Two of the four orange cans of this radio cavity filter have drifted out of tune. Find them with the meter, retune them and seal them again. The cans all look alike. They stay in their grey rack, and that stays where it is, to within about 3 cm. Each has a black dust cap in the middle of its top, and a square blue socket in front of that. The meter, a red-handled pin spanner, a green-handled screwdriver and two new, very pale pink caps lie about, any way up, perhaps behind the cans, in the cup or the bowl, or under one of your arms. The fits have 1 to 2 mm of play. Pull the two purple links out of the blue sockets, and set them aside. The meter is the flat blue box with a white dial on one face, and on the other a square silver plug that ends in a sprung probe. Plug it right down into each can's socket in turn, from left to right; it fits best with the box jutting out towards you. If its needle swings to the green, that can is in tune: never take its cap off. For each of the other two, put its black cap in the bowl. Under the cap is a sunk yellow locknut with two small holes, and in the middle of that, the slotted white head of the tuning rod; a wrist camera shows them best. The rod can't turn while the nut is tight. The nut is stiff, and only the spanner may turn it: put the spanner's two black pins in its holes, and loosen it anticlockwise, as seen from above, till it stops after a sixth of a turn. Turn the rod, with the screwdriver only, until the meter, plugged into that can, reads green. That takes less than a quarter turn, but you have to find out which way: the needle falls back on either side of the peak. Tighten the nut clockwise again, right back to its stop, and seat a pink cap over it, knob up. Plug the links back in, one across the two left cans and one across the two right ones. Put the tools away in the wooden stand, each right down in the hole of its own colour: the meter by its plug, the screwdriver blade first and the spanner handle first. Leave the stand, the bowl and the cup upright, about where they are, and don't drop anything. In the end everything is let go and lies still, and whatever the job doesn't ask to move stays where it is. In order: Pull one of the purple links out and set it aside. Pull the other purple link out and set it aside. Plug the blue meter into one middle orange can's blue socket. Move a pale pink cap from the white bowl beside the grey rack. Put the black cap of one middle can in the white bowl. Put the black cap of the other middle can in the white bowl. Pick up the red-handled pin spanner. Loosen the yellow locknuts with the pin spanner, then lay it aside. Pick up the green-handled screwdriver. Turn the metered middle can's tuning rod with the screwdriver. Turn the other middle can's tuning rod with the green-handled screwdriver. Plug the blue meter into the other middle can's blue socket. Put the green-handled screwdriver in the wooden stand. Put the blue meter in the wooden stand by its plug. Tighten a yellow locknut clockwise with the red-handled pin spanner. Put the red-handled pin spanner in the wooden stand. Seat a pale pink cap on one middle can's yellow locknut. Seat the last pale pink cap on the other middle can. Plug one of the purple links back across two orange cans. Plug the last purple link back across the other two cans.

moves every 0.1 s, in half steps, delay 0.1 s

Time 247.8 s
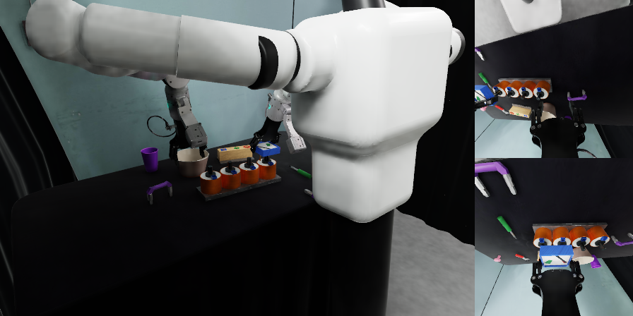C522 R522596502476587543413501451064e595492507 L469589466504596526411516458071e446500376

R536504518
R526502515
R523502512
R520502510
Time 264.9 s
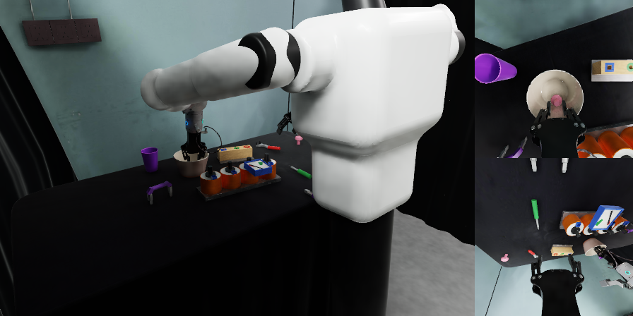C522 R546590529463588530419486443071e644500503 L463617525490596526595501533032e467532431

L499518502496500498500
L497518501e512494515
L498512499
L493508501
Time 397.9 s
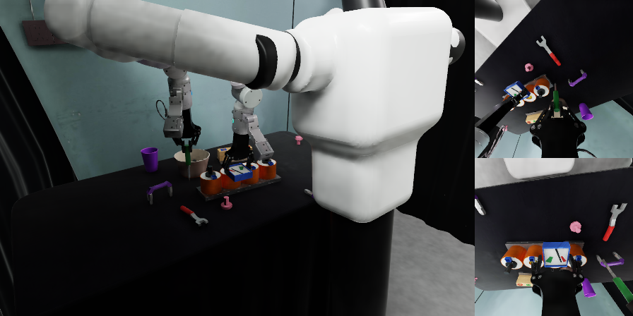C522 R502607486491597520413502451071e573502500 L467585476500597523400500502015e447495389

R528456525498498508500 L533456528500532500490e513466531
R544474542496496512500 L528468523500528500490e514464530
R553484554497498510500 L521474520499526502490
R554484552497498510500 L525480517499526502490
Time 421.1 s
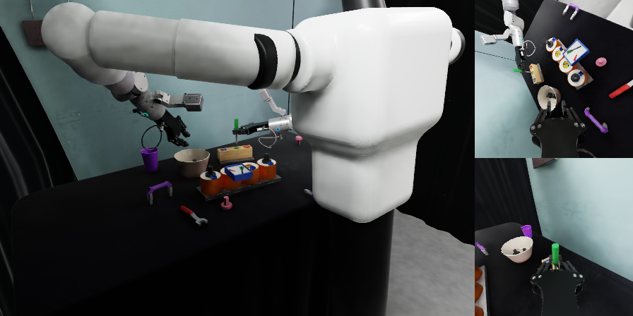C522 R498599563405523521522500598015e615545504 L464584494541574553497559419030e445503386

L494506495489470478500
L493506492489470478500
L495506493490470479500
L495508493490470479500
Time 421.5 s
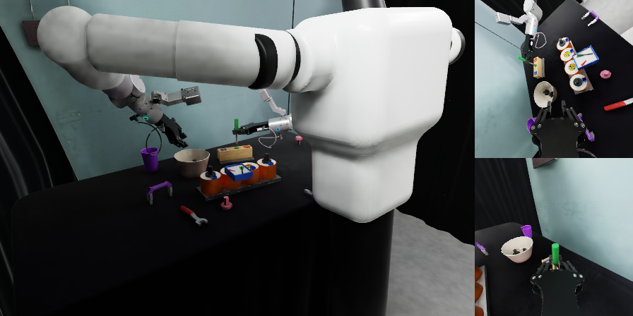C522 R498599563405523521522500598015e615545504 L462585493540572556525551417030e445505383

L495506493490472479500
L494506495490472479500
L494506495489472477500
L496506495489472477500e500518482
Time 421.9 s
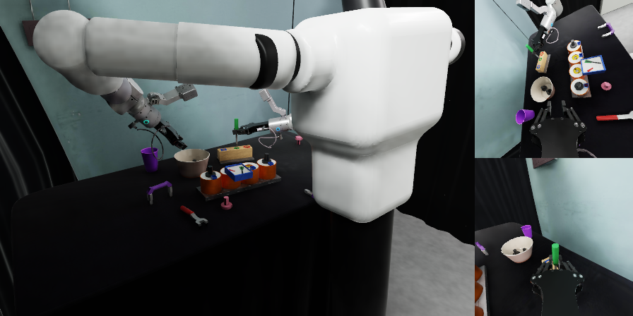C522 R498599563405523521522500598015e615545504 L460586492539569560553537423030e445507379

L494506495491472478500e501518480
L496504495492472476500
L492504494491470478500
L492504494491472478500
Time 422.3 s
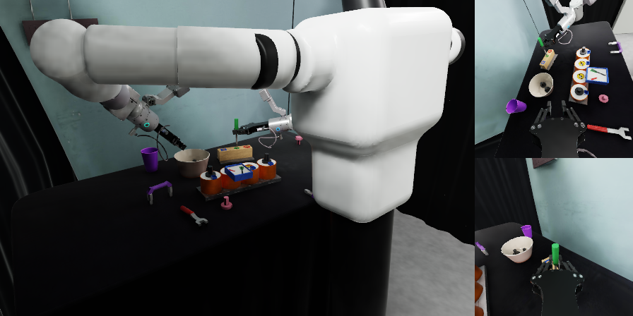C522 R498599563405523521522500598015e615545504 L458587491537567564573521435030e445509376

L494506495490472475500
L493506496490472475500
L496506495494480481500
L497504496496488489500
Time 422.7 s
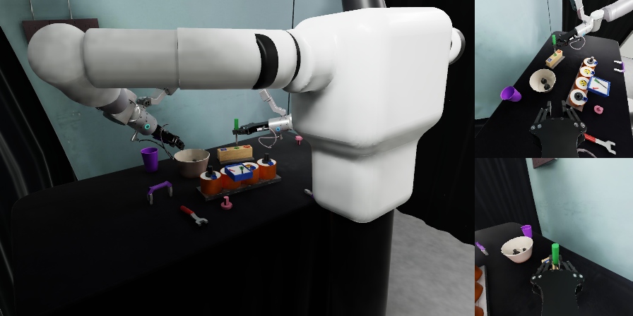C522 R498599563405523521522500598015e615545504 L457588490537564567586504449030e446510374

L499502497498494495500
hold
hold
hold
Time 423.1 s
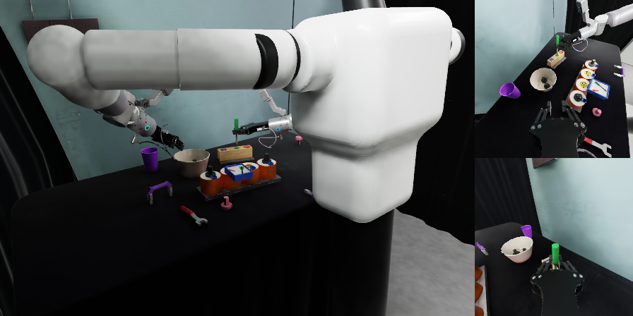C522 R498599563405523521522500598015e614545504 L457588490536564568587502451030e446511373

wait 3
R500502500500498500490
R499506502498496499490
R499514502
R498522499
R499530497
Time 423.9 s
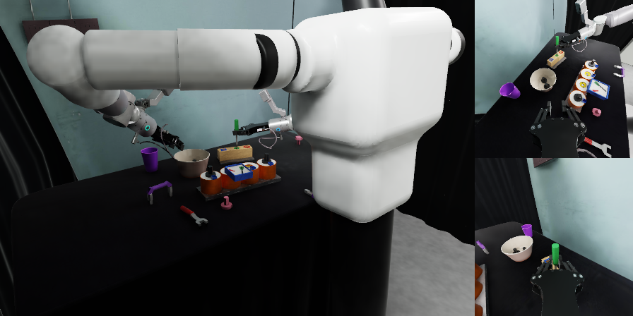C522 R498601563405523520520500598015e613546504 L457588490536564568587501451030e446511373

R499532497
R499524497
R499518497
R499516497
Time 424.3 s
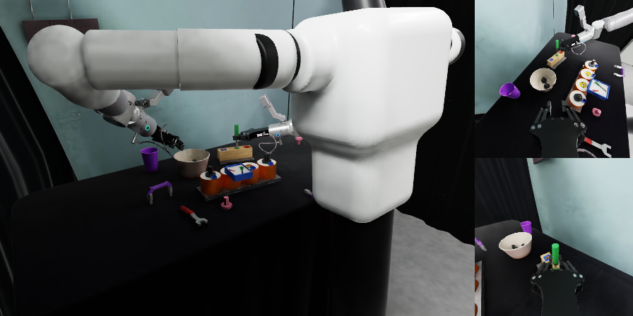C522 R498606563405523520520500598015e609549502 L457588490536564568587501451030e446511373

R499518497
R498518499
R498512499
R499512497
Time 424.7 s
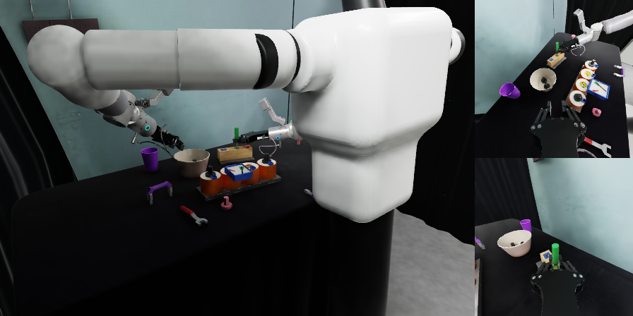C522 R498609563405523520520500598015e607550501 L457588490536564568587501451030e446511373

R499512497
R499510497
R499504497
hold
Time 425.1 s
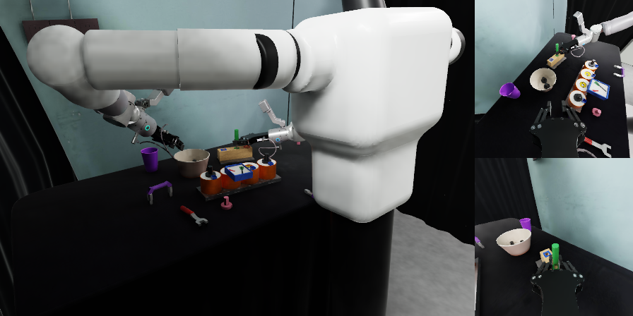C522 R498611563405523520520500598015e605551500 L457588490536564568587501451030e446511373

hold
R498500499500500500521
R498500499500500500521
R499502497500500500517
hold
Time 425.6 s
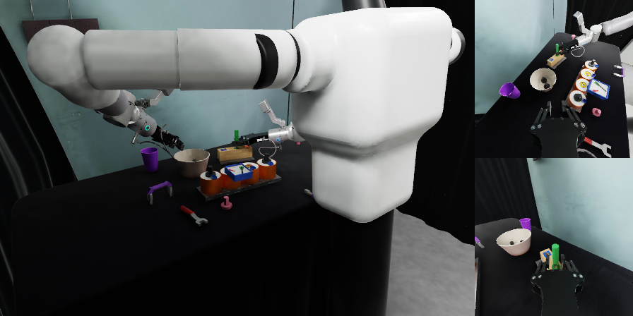C522 R498611563405523520520500598032e605551500 L457588490536564568587501451030e446511373

hold
hold
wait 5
R515496497 L502506496496492500540
R532492494 L506512492492482503540
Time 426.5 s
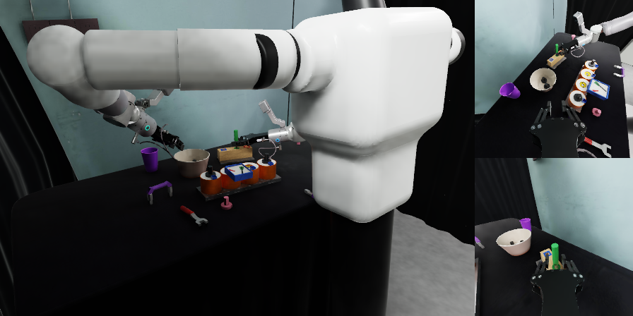C522 R498611562405523520520500598034e607551500 L457588490535565568588501453036e446511373

R555484490499498497500 L523516489490476502529
R565478482498498495500 L536518491488472501510
R547482488 L530512493493482501500
R540474482499498493500 L535510493496486500500
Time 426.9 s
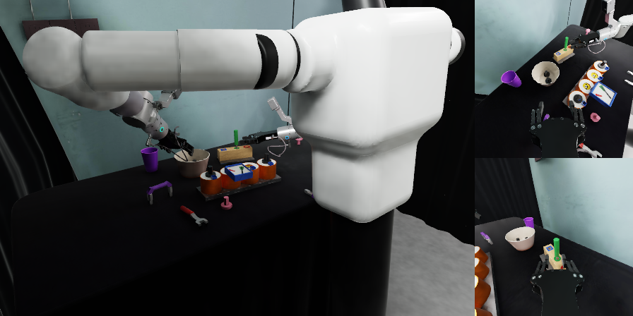C522 R508607559405525519519501598034e622546503 L461592488522570568595500470071e446511370

R546466472496496489500 L537514494493480501500
R556456470496494489500 L550516494491480500500
R555458472497494487500 L556512495494480499500
R553458471496496487500 L564512494496480500500
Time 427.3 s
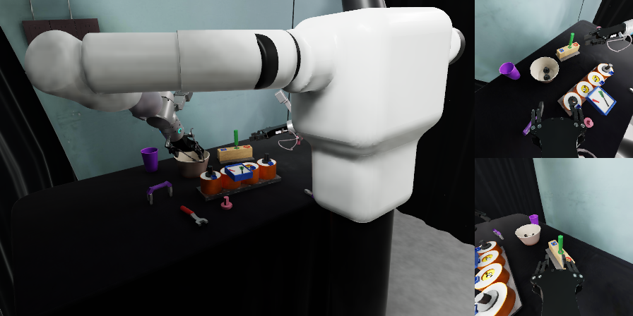C522 R517602553407533515516502599034e634539503 L467595487510574567599499486071e446512371

R553456471496496489500 L565514495495480502500
R554456469496494489500 L570512495496480500500
R556458470497494487500 L573510492496480500500
R553456471497496487500 L574510491496480500500
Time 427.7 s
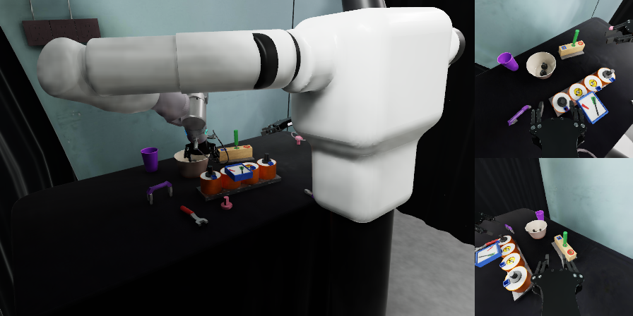C522 R529593545410543509512504599034e647529500 L479597485496577564600500506071e445516380

R540466478497498492500 L577506490497478501500e502540562
R528474485498498495500e530486481 L580506484497478501500e508548569
R523482489 L578506484498480499500
R513490496 L575504480498480499500
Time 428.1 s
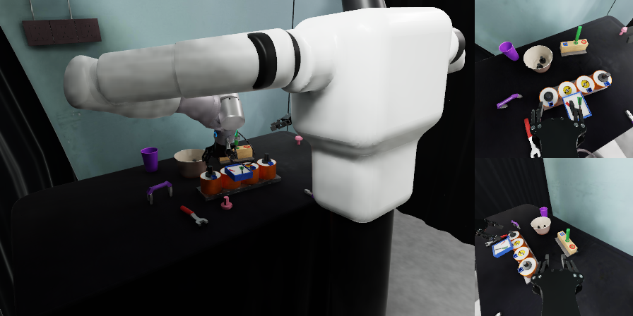C522 R534588542412547507511505599034e654524497 L491598482484577561597503522071e446521391

R505498498 L573502476500478500500
L570500477500482500500
L547502488499492497500
L528498494501492503500
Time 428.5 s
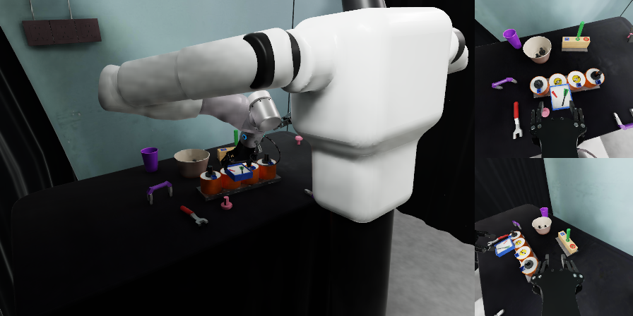C522 R535588541412547507511505599034e655523496 L504599478475578557593503537071e453522413

L525506486501484503500e567380637
L520498497504492511500e580400621
L513498502503494508500
L504504509
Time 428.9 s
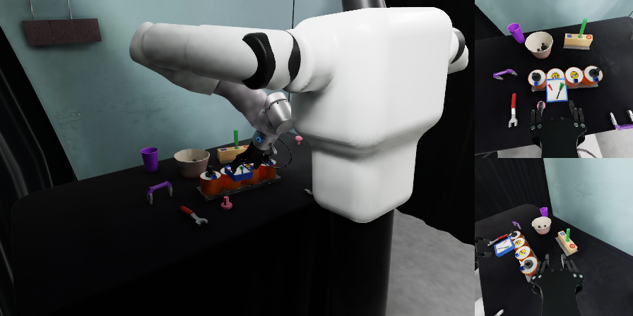C522 R536588541412547507511505599034e655523496 L509600474469578554589504546071e463508431

L496508512
L492512512e515480514
L495512511e517478515
L492506516
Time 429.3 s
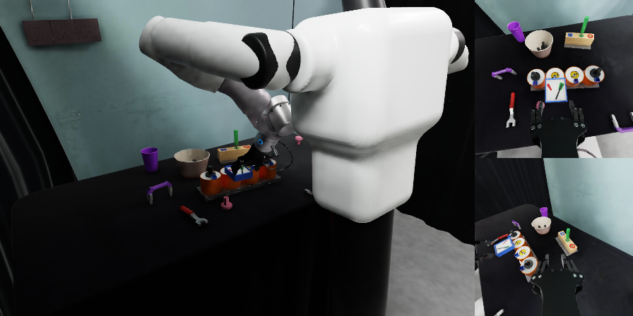C522 R536588541412547507511505599034e655523496 L509603476468578554589504546071e466506434

L494508512
L496506507
L498504504
hold
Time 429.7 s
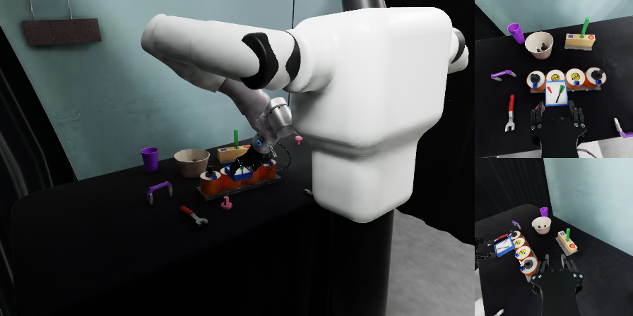C522 R536588541412547507511505599034e655523496 L508603477468578554588504547071e467505435

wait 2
L495510509
L494518512
L492518512
L495516511
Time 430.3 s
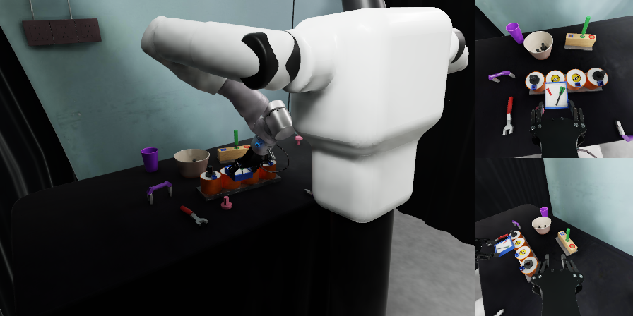C522 R536588541412547507511505599034e655523496 L507606479468577554588504546071e467507435

L495514509502502501500
L496512507
L498508504
L496508507
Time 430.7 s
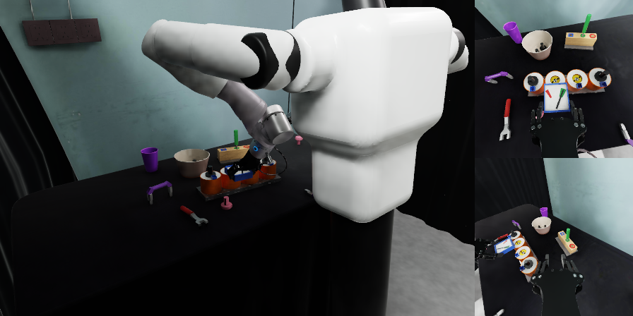C522 R536588541412547507511505599034e655523496 L506608480468577555589504546071e467508435

L495510509
L497506505
L499502502
hold
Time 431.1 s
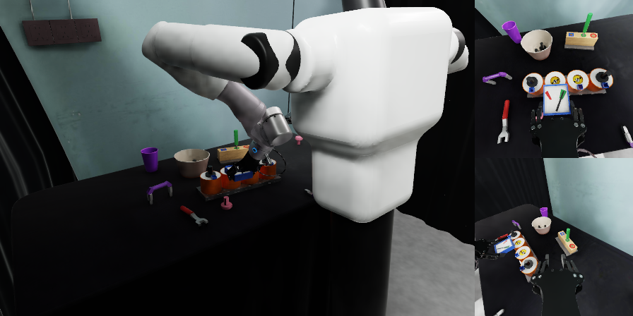C522 R536588541412547507511505599034e655523496 L506610481468577555589504546071e467509435

L499500502500500500460
L499500502500500500460
L499500502500500500460
L499500502500500500460
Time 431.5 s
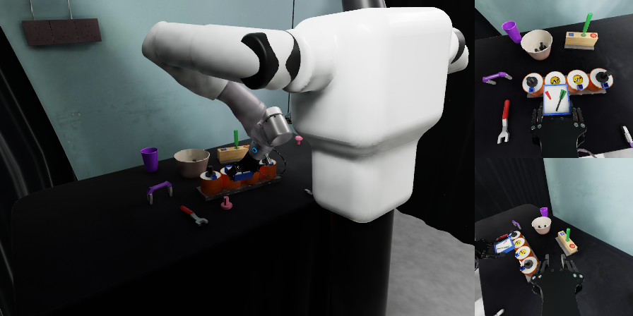C522 R536588541412547507511505599034e655523496 L506610481468577555589504546064e467509435

L500500500500500500460
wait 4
L499492502
L499484502
L500460500
